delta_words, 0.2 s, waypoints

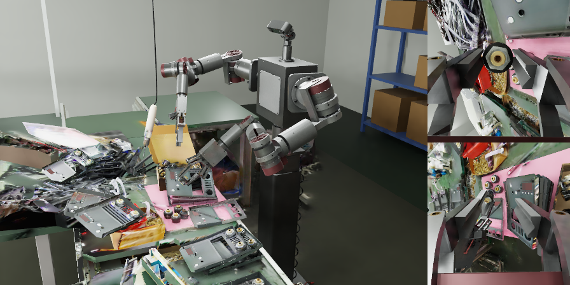R -148 626 1723, -3 80 -60, -20 58 79, 48. L -119 743 1601, -73 65 -20, 64 76 10, 37. Camera 880, 0 34 94, 100 0 0

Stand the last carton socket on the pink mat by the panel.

R left 4 down 2 tipaway 1 open 1 L down 15 near 20 tipaway 9 ccw 7 tipright 8 close 37
